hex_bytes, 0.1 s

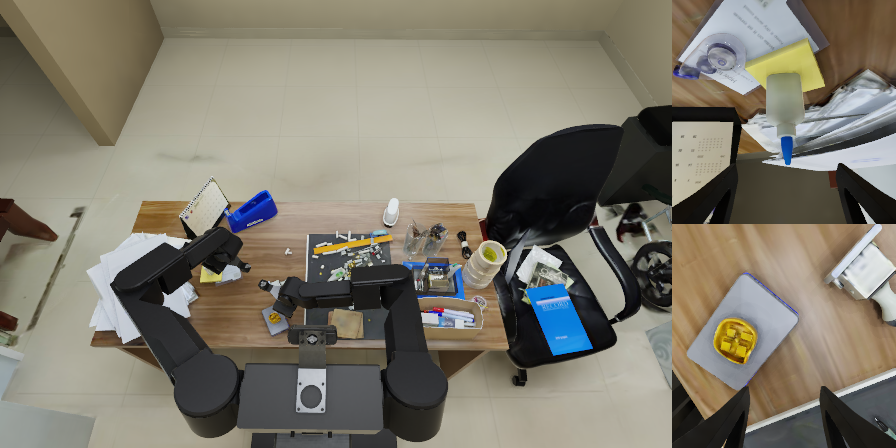R -164 1196 444, -19 98 7, 41 1 91, 49. L -419 1130 588, -56 81 20, -34 -1 -94, 68. Camera 1263, 0 84 54, 100 0 0

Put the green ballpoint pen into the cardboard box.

7368C97D48547F969E8098008008008008008004F1
